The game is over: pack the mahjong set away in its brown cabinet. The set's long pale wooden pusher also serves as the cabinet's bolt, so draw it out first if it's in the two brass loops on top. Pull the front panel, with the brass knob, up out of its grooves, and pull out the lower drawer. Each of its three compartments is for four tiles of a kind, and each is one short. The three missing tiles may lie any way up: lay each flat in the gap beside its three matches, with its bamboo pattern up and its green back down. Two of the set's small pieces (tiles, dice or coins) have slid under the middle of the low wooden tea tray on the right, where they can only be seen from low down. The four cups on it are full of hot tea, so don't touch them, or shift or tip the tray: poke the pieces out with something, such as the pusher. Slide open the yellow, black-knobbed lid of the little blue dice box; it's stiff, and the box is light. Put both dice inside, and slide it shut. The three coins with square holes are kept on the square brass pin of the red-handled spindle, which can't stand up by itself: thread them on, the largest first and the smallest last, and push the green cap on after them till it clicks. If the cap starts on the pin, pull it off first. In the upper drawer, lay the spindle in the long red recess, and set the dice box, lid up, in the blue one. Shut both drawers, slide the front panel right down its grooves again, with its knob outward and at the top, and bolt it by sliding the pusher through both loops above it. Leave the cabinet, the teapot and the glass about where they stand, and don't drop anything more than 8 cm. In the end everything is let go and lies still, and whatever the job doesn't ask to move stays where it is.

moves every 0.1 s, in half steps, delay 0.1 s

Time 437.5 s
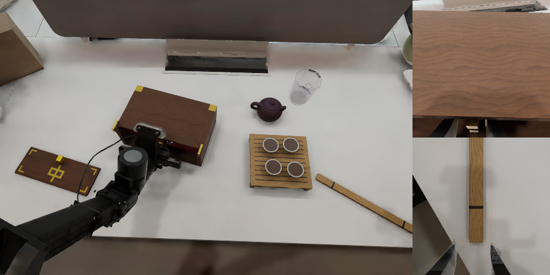C564 R648673268462589525555500584034 L473670331525547585596500472026

L503500505
L503500505
L503500505
L496490477502502498500
L487482451
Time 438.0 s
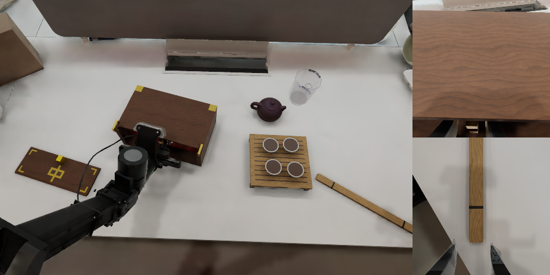C564 R648673268462589525555500584034 L473670331525547584596500472026

L486476445504502499500
L495480469
L490460462509500497500
L484434445513500496500
